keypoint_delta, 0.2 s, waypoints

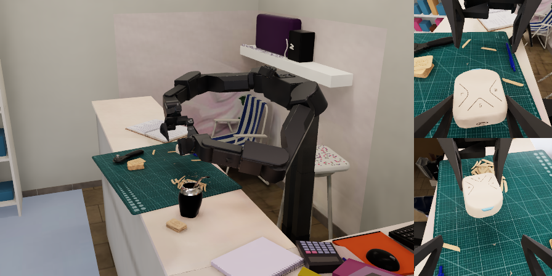R -120 651 1790, 24 62 -75, -95 0 -31, 98. L -84 660 1694, -36 45 82, 92 0 40, 61. Camera 772, 0 34 94, 100 0 0

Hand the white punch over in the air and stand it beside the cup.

R499491518480498494524498506 L519501459492498497512498507
